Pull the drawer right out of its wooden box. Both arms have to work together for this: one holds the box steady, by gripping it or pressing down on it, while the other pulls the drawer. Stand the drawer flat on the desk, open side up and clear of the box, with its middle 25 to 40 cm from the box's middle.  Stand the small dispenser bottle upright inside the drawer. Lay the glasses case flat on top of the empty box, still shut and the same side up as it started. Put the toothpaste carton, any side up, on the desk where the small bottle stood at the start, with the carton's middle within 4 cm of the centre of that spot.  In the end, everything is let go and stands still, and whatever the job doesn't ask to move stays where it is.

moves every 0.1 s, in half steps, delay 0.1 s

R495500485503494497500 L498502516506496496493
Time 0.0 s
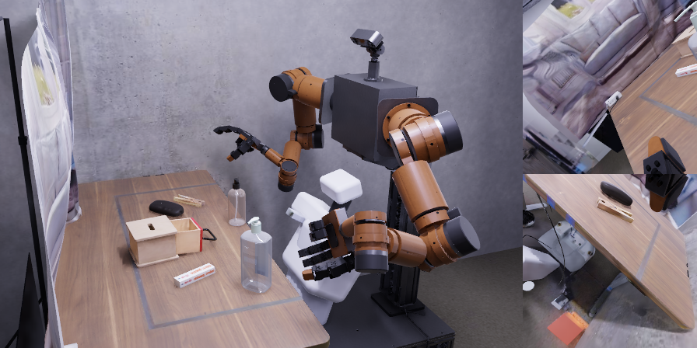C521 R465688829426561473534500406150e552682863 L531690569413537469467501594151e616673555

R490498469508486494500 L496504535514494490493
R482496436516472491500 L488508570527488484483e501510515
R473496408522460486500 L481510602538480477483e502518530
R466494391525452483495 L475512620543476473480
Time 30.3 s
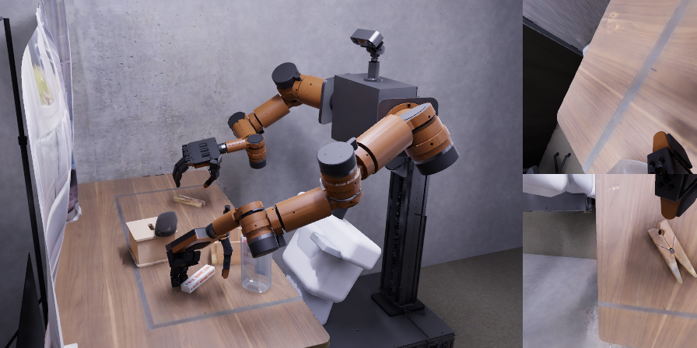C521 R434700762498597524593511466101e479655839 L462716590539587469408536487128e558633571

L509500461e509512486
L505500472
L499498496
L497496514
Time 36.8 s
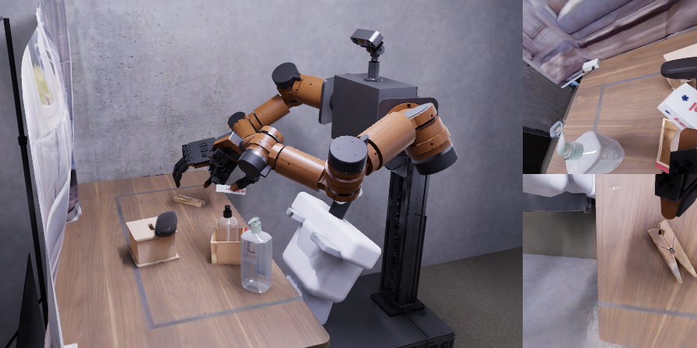C521 R434700762498597524593511466101e479655839 L473664653468582452415497552022e557628570

L524562612506486506500
L517572610511482504500
L512582604514482503500
L507586600518478502500e533608594
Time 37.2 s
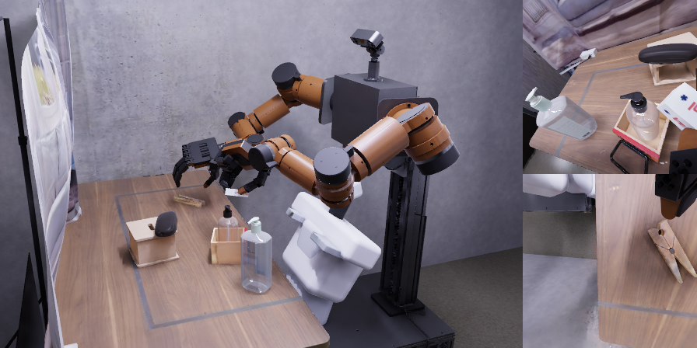C521 R434700762498597524593511466101e479655839 L477678677470583453409491541022e556640585

L505594595523476500500e557626609
L503600594529474497500
L502602590529472495500
L502602585531472496500
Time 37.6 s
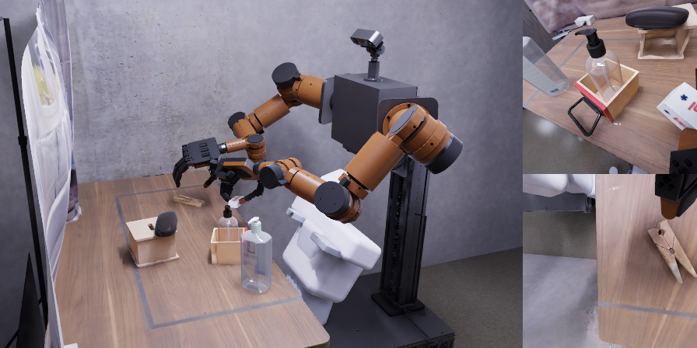C521 R434700762498597524593511466101e479655839 L476698698478591464403484519022e567662608

L500594568527476495500
L502584556521480495500
L499568534511488498500
L504562514505496498500
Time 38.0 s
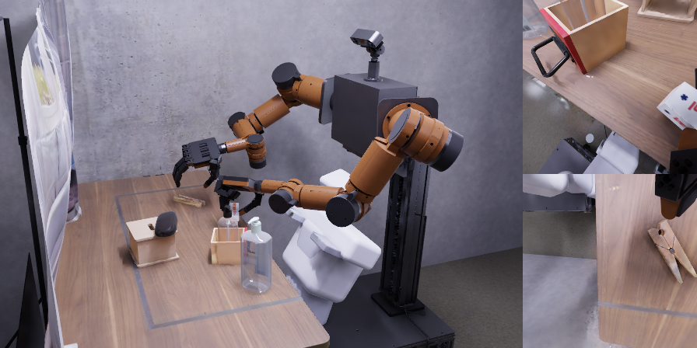C521 R434700762498597524593511466101e479655839 L475717711484596478401484500022e579668629

L499542504
L500528500e480482502
L500512500e486488497
hold
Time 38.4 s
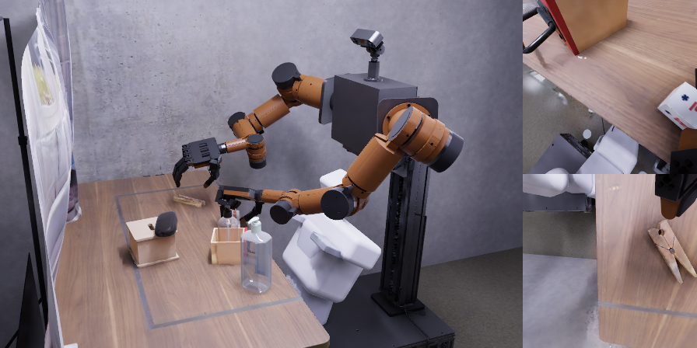C521 R434700762498597524593511466101e479655839 L476725712485597479401484498022e576665632

hold
hold
L503496497500500500527
L506492494500500500527
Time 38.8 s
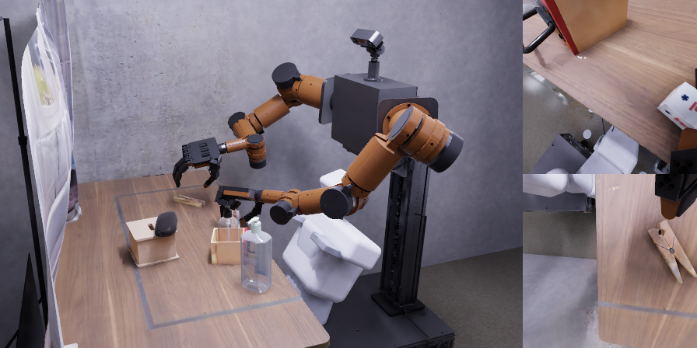C521 R434700762498597524593511466101e479655839 L476725712485597479401484498031e576665631

L512492491501500498521
L514488490501500498512
L509482493
L503476497
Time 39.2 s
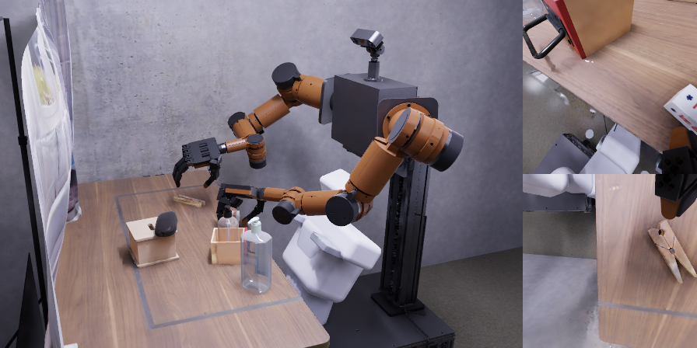C521 R434700762498597524593511466101e479655839 L478722711485597479401485499061e580669629

L500464500
L500456500
L507456487
L514464473
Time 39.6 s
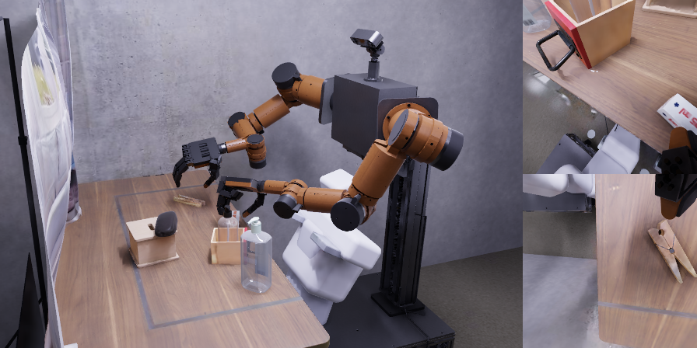C521 R434700762498597524593511466101e479655839 L478714710485597479401485499060e583672628

L521474452
L526478437
L522492450
L514500467
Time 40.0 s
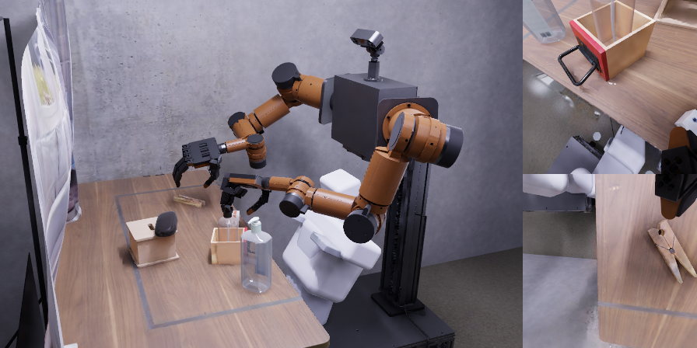C521 R434700762498597524593511466101e479655839 L483708700485597479401485499060e590677622

L506500483
L501502496
hold
hold
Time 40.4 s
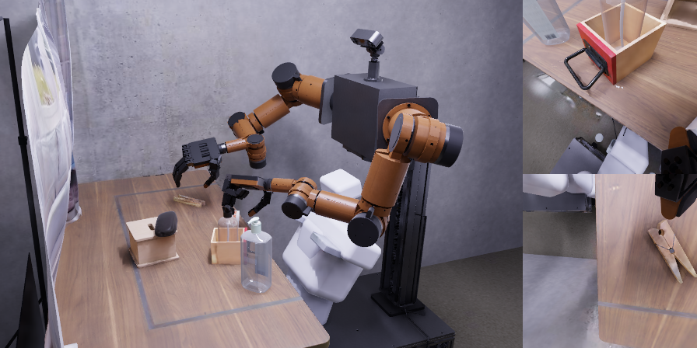C521 R434700762498597524593511466101e479655839 L484708697485597479401485498060e592679620

hold
hold
hold
hold
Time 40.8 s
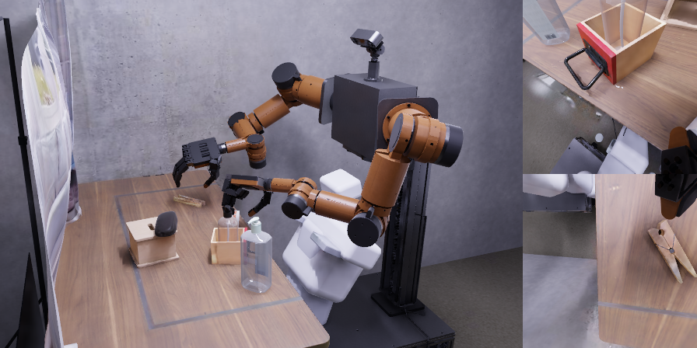C521 R434700762498597524593511466101e479655839 L484708697485597479401485498060e592679620

hold
hold
hold
hold
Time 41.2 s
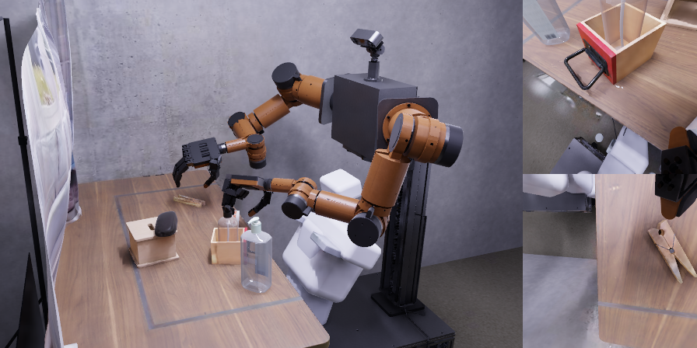C521 R434700762498597524593511466101e479655839 L484708697485597479401485498060e592679620

hold
hold
hold
hold
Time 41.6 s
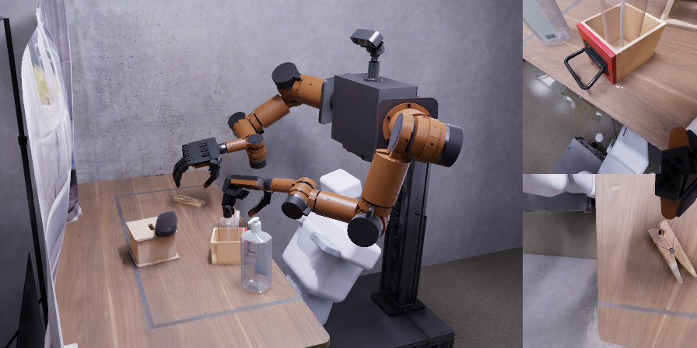C521 R434700762498597524593511466101e479655839 L484708697485597479401485498060e592679620

done
